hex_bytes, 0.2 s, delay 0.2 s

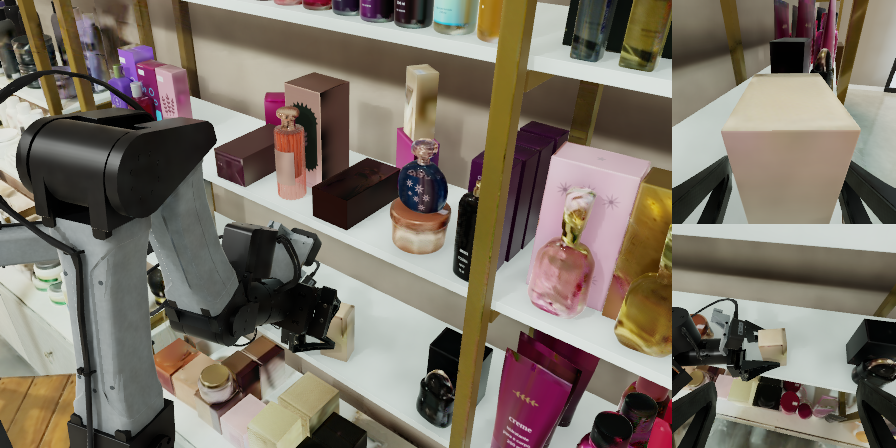R -51 549 683, 41 51 76, 88 0 -47, 96. L -6 743 823, 91 9 -39, -39 0 -92, 73. Camera 487, 0 53 85, 100 1 0

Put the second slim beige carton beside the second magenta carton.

800800800800800800000800800800800800800708
